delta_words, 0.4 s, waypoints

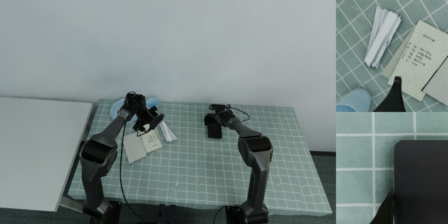R 295 944 566, 5 90 43, 100 -1 -9, 78. L -69 816 462, 21 98 2, -64 15 -75, 62. Camera 964, 2 83 56, 100 -3 0

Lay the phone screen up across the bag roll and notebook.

R left 1 up 20 away 10 tipaway 3 close 4 L right 0 open 1
